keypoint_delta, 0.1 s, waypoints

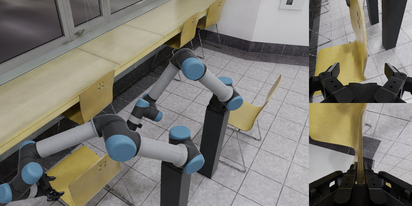R -201 1223 1139, -46 74 -49, 86 23 -46, 11. L -477 1145 787, 44 68 59, 63 24 -74, 85. Camera 1249, 0 62 78, 100 0 0

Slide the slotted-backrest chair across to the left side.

R491491533511500488493496500 L490543506515485506505483510
